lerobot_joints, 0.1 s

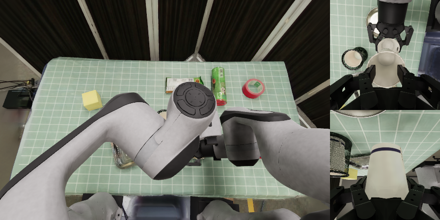R joints 26 -2 -24 -168 80 118 -29, 260 -60 124, -5 87 -48, -100 -6 -1, 62. L joints -23 -28 -24 -147 -13 121 -1, 265 -47 293, 1 -1 -100, -99 -13 -1, 42. Camera 138 -2 876, 36 1 -93, 6 -100 1
{"right_j1.pos": 25.8, "right_j2.pos": -2.1, "right_j3.pos": -24.4, "right_j4.pos": -167.7, "right_j5.pos": 80.4, "right_j6.pos": 118.3, "right_j7.pos": -29.1, "right_grip.pos": 73, "left_j1.pos": -22.7, "left_j2.pos": -28.4, "left_j3.pos": -24.2, "left_j4.pos": -146.8, "left_j5.pos": -12.9, "left_j6.pos": 120.5, "left_j7.pos": -0.5, "left_grip.pos": 50}

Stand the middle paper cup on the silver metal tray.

{"right_j1.pos": 25.8, "right_j2.pos": -2.1, "right_j3.pos": -24.4, "right_j4.pos": -167.7, "right_j5.pos": 80.4, "right_j6.pos": 118.3, "right_j7.pos": -29.1, "right_grip.pos": 73, "left_j1.pos": -20.8, "left_j2.pos": -34.3, "left_j3.pos": -22.1, "left_j4.pos": -152.0, "left_j5.pos": -14.0, "left_j6.pos": 118.6, "left_j7.pos": -4.6, "left_grip.pos": 50}
